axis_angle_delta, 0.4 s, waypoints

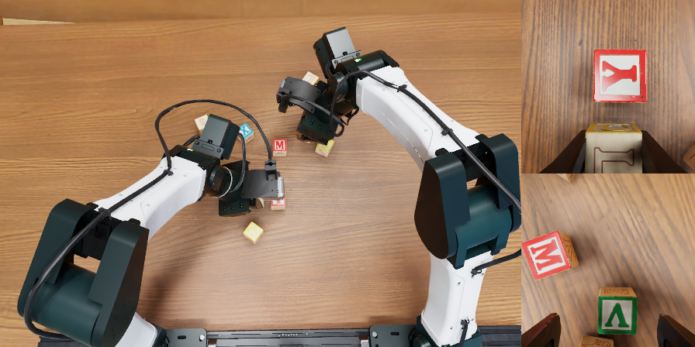R 431 -54 66, 12 33 -94, 94 -35 0, 57. L 283 53 28, 1 -50 -86, -100 -1 -1, 28. Camera 68 36 788, 33 1 -94, -2 -100 -2

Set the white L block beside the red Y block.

right position: 0.1 -0.4 -3.5; rotation: 0.03 1.00 0.04 1.0; gripper: 5.6
left position: -0.3 -0.2 -0.5; rotation: -0.68 -0.70 -0.23 0.3; gripper: 1.8
